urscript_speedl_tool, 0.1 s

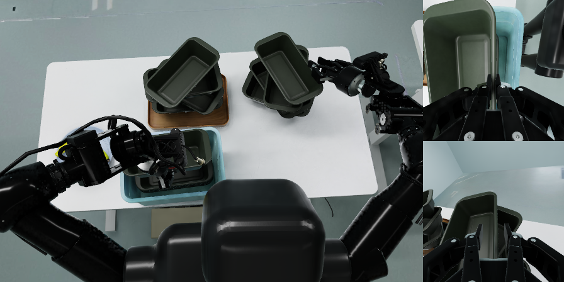R 311 956 587, -51 46 72, 86 27 44, 37. L -122 963 251, 21 98 6, 15 3 -99, 8. Camera 1227, -1 94 33, 100 1 0

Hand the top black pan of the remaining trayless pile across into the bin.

speedl(in_tool([-0.103, 0.019, 0.136, 0.00, 0.00, 0.00]), a=5) # right
rq_move(149) # right
speedl(in_tool([-0.041, 0.011, 0.164, 0.12, -0.01, 0.04]), a=5) # left
rq_move(255) # left
